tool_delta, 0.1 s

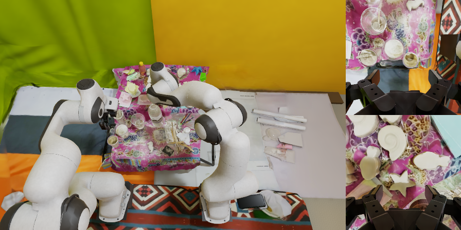R -78 1057 712, 0 100 9, 75 6 -66, 72. L -344 925 470, -1 100 1, 0 1 -100, 85. Camera 1231, 0 88 48, 100 0 0

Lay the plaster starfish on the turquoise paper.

R499501506500500500499
